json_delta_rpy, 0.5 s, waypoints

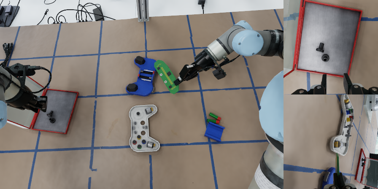R 553 -131 94, -37 77 -53, -23 47 85, 4. L 441 404 152, 0 0 -100, 1 -100 0, 30. Camera 171 -12 823, 42 4 -91, -3 -100 -6

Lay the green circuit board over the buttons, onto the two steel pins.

{"right": {"position": {"x": -23.7, "y": 51.1, "z": 12.3}, "rotation": {"roll": 1.5, "pitch": 1.0, "yaw": -0.5}, "grip": 0.00}, "left": {"position": {"x": -0.2, "y": -0.2, "z": -0.2}}}
